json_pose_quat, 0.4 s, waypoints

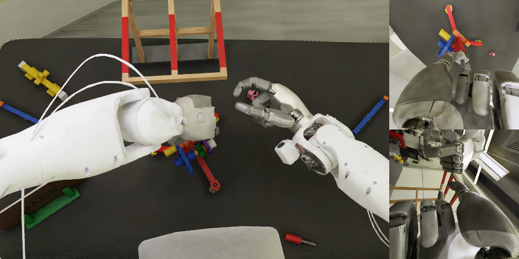R 502 -50 239, -6 99 15, -90 -12 42, 25, tips -49 -74 196, -45 -105 196, -28 -73 100, -8 -77 94, 10 -85 84. L 444 44 192, 25 9 -96, 44 -90 2, 22, tips -48 77 193, -47 109 192, -28 77 99, -7 79 94, 11 85 83. Camera 170 35 1015, 32 1 -95, 2 -100 0
{"right": {"position": [0.502, -0.050, 0.239], "rotation": [0.385, -0.365, 0.542, 0.652], "gripper": 0.025, "thumb": [-0.049, -0.074, 0.196], "index": [-0.045, -0.105, 0.196], "middle": [-0.028, -0.073, 0.100], "ring": [-0.008, -0.077, 0.094], "little": [0.010, -0.085, 0.084]}, "left": {"position": [0.444, 0.044, 0.192], "rotation": [0.018, -0.966, -0.223, -0.133], "gripper": 0.022, "thumb": [-0.048, 0.077, 0.193], "index": [-0.047, 0.109, 0.192], "middle": [-0.028, 0.077, 0.099], "ring": [-0.007, 0.079, 0.094], "little": [0.011, 0.085, 0.083]}}

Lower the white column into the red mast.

{"right": {"position": [0.502, -0.050, 0.240], "rotation": [0.385, -0.366, 0.542, 0.651], "gripper": 0.028, "thumb": [-0.048, -0.074, 0.196], "index": [-0.045, -0.104, 0.196], "middle": [-0.028, -0.073, 0.099]}, "left": {"position": [0.444, 0.044, 0.189], "gripper": 0.000}}
